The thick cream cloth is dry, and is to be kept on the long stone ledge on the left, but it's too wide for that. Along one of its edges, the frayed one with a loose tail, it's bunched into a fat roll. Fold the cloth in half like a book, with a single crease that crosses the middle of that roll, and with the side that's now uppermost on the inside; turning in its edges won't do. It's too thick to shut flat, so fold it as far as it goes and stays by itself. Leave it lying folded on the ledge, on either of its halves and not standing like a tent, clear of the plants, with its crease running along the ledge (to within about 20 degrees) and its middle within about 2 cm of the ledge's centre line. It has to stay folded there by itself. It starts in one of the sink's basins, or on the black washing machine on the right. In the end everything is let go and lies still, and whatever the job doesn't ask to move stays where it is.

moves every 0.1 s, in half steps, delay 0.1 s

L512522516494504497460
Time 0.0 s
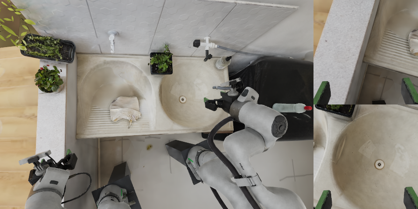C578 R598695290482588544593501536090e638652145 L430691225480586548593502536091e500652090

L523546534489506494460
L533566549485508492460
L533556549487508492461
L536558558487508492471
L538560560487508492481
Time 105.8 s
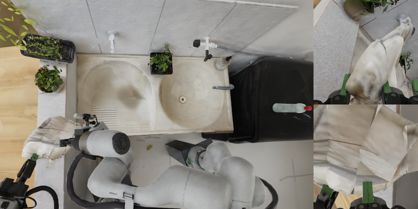C578 R431705236428570498570572502000e581633200 L401710225525535590558420515041e462657082

hold
hold
hold
hold
hold
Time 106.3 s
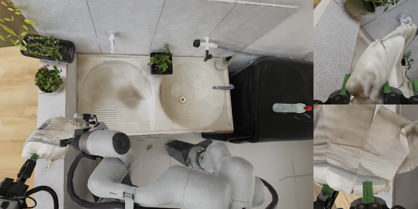C578 R431705236428570498570572502000e581633200 L401710225525535590558420515040e462657082

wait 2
L502506498493492491490
L505514497485484480490
L505522495478478473490
L507532491472474470490
L508538487468472467490
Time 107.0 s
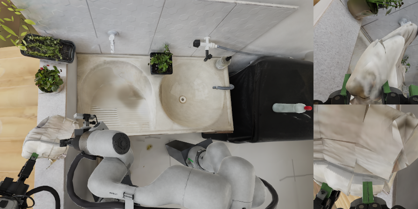C578 R431705236428570498570572502000e581633200 L401710226523537590549416522040e463654084

L508542485466470467490
L504542486466470467490
L502540486466470467490
L496550487468470467490
L490560486470472469490
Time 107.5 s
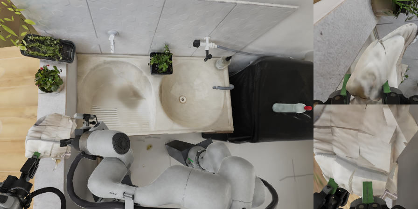C578 R431705236428570498570572502000e581633200 L402715225519548585525414543040e469646091

L480564487475476476490
L471562488480480483490
L467552491486484488490
L471538494491488491490
L470526496495492495490
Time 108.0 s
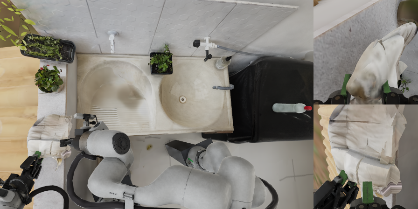C578 R431705236428570498570572502000e581633200 L399724223516557581508418556040e469640099

L470518498
L472514498
L472512498
L474512496
L474514496
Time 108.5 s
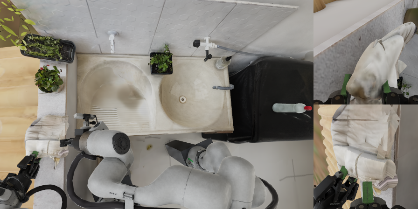C578 R431705236428570498570572502000e581633200 L396727223516558580504419558040e465638102

L476512497e484494516
L482510497e488494512
L488508496
L493506495
L495506495
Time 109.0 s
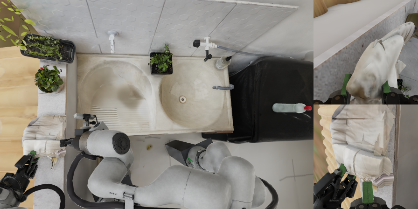C578 R431705236428570498570572502000e581633200 L393728223515558580503419558040e463637104

L495504495
L497504495
L497502495
hold
hold
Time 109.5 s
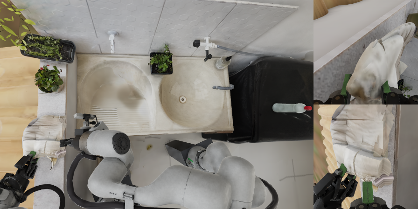C578 R431705236428570498570572502000e581633200 L392729223515558580505419558040e463637104

hold
hold
hold
L512476500
L522452499
L553454499499504506490
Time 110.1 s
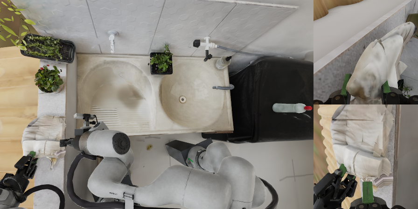C578 R431705236428570498570572502000e581633200 L392729223515558580505419558039e463637104

L577464497497504510490
L592482495497504510490
L586502492496504512490
L572512492496502514490
L557518494496500514490
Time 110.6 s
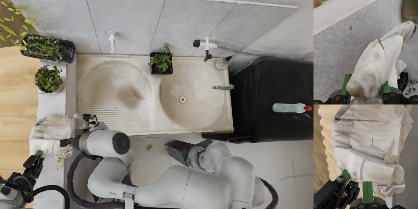C578 R431705236428570498570572502000e581633200 L402724224515560579513420558039e472638100

L541514494497498510490
L527516494497498510490
L517516492497498510490
L511518493497498510490
L511520495497500510490
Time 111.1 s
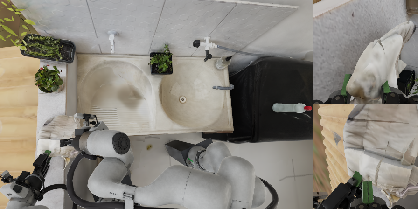C578 R431705236428570498570572502000e581633200 L408728223513561578517421559039e475640097

L511520495497500510490e510498503
L510520497497500510490e507496505
L508518499497500508490
L506514499495498505490
L506512499495498505490
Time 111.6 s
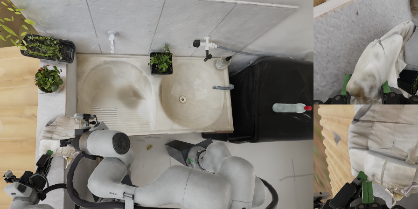C578 R431705236428570498570572502000e581633200 L408730223511562578521422559039e475640097

L506512499495498503490
L506510499
L506510499
L506510499
L504508499
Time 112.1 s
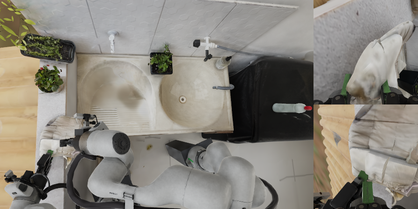C578 R431705236428570498570572502000e581633200 L408731223510563577522423560039e475640098

L505508497
L505508497
L505508497
L505508497
L505506497
L505506497
L505506497
L505506497
L504506499
L504506499
L488506496
L472506496
L456506496
L440506495
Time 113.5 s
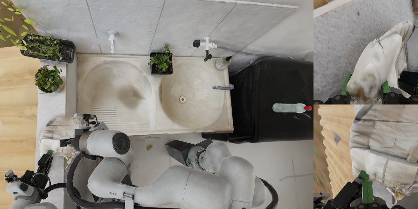C578 R431705236428570498570572502000e581633200 L408731223509563577522423560039e475640098

L426504495
L414502494
L408500493499500506490
L408496493499500508490
L412494492499500508490
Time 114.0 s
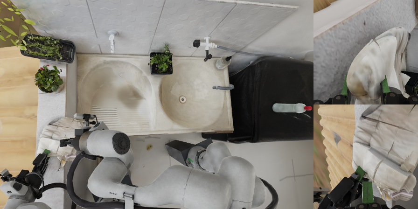C578 R431705236428570498570572502000e581633200 L403732223512563576520423561038e470638102

L424492493501500508490
L432492494501500506490
L438490495501500506490
L440488495503500507490
L438486495503500507490
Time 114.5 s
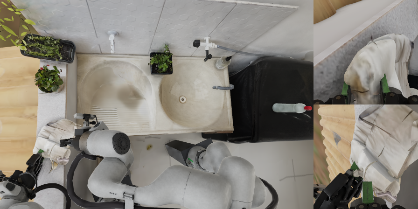C578 R431705236428570498570572502000e581633200 L397733223511565575520424562038e466636105

L438486497503500507490e478490525
L444486498503502507490
L452486499503502507490
L458486498503502507490
L464486499503502507490
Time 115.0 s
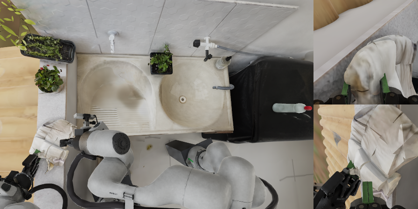C578 R431705236428570498570572502000e581633200 L394733222511565575520424563038e465635108

L466484499505502507490
L466484499505502507490
L470486500505502505490
L480488501
L492492503
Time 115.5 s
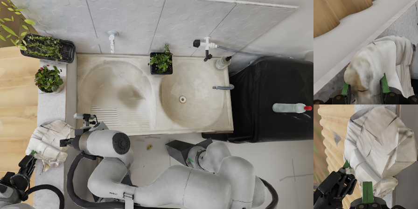C578 R431705236428570498570572502000e581633200 L390732222509564576522424561038e464634108

L501494506
L507494507
L509494507
L509494505
L509494505
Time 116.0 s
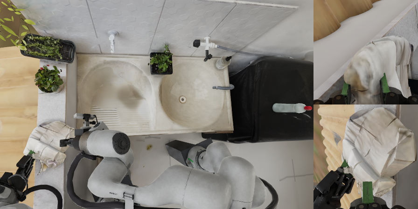C578 R431705236428570498570572502000e581633200 L388732222509564576523424561038e463634109

L508494503
L506494503
L504494503
L504494503
L504496501
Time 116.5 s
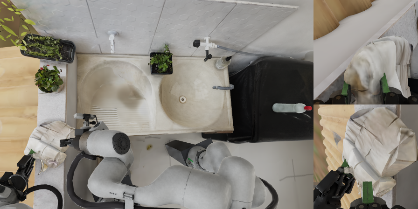C578 R431705236428570498570572502000e581633200 L389732222510564576523424561038e463634109

L504496501
hold
hold
hold
hold
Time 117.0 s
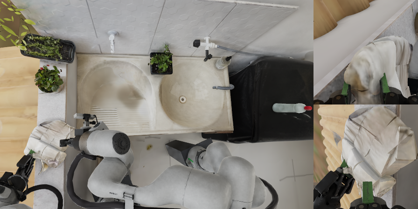C578 R431705236428570498570572502000e581633200 L389731223510563577523423560038e463635108

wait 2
L496502497
L497502495
L497502495
L490502501498488500490
L485502506498476500490
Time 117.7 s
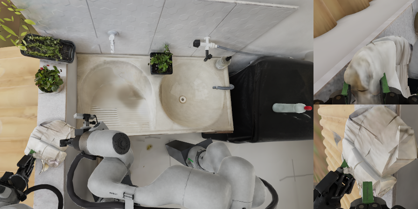C578 R431705236428570498570572502000e581633200 L389731223510563577522423560038e463635108

L482502514500466500490
L484500516500462498490
L483500518502460498490
L483498518502460498490
L485498520502462498490
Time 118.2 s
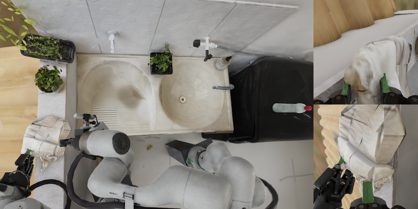C578 R431705236428570498570572502000e581633200 L385731224494564577508424564038e464634109

L487498520502466498490
L491498519502474498490
L490498517502474498490
L488498516502472498490
L488498514502476498490
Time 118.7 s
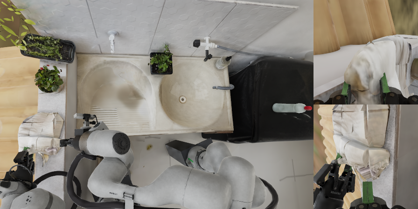C578 R431705236428570498570572502000e581633200 L383731226479564574494423564038e459635108

L494500511502484498490
L497502508502492498490
L495502503
L496502501
L496502501
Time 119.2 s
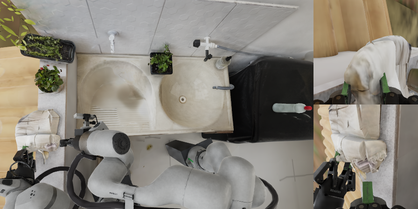C578 R431705236428570498570572502000e581633200 L382731228473563572488423563038e455637108

L497502504
L497500504
L497500504
L496498501
L496498501
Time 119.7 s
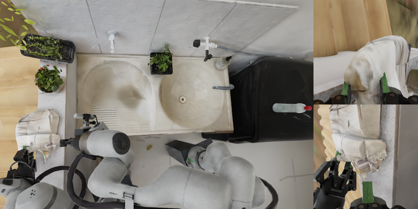C578 R431705236428570498570572502000e581633200 L382731228473563572487423562038e453638107

L496498499
hold
hold
hold
hold
